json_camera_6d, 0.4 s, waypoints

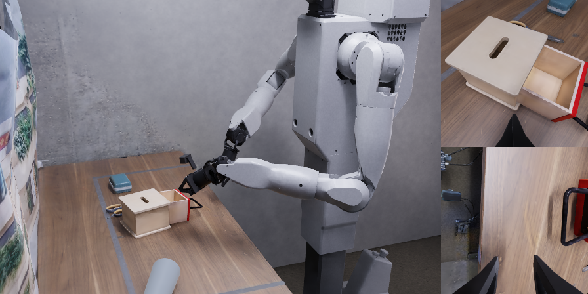R -3 149 2033, -31 95 8, -82 -23 -52, 34. L -141 154 1786, -71 40 57, 49 -29 82, 0. Base. Head 0 55. Camera 936, 0 -94 -34
{"right": {"position": [-0.003, 0.149, 2.033], "rotation": [0.474, 0.228, -0.851, -0.822, -0.231, -0.520], "gripper": 0.034}, "left": {"position": [-0.141, 0.154, 1.786], "rotation": [-0.500, -0.866, -0.009, 0.494, -0.294, 0.818], "gripper": 0.000}, "base": [0.000, 0.000, 0.000], "head": [0.000, 0.957]}

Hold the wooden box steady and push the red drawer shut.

{"right": {"position": [-0.002, 0.150, 2.033], "rotation": [0.461, 0.232, -0.857, -0.827, -0.239, -0.509], "gripper": 0.035}, "left": {"position": [-0.141, 0.154, 1.787], "rotation": [-0.497, -0.868, -0.008, 0.496, -0.292, 0.818], "gripper": 0.000}, "base": [0.019, 0.004, 0.000], "head": [0.000, 0.957]}
